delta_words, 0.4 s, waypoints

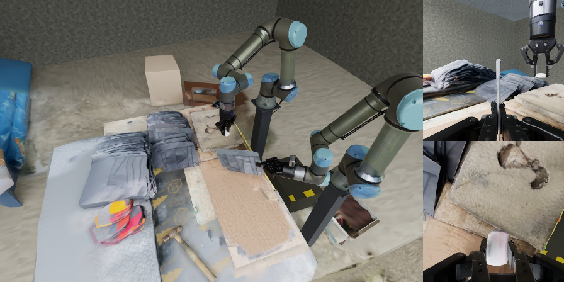R 77 899 1004, 0 100 0, 75 -1 66, 31. L 234 918 783, -94 5 33, 33 4 94, 5. Camera 1057, 0 70 72, 100 0 0

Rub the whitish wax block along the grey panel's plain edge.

R right 39 up 86 near 60 tipaway 0 close 31 L right 0 close 4
